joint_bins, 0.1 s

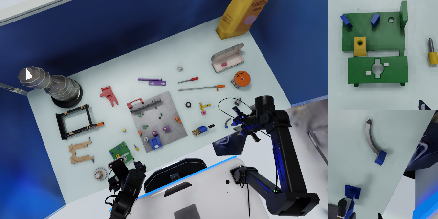R joints -23 81 61 -72 -19 51, 223 -341 108, 9 30 -95, -96 -22 -16, 19. L joints -44 73 42 -40 -24 -50, 230 170 69, 47 8 -88, 15 -99 -1, 82. Camera 284 -35 968, 14 -6 -99, -37 -93 0

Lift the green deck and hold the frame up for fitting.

133 123 128 128 132 121 56 129 126 128 128 128 129 238
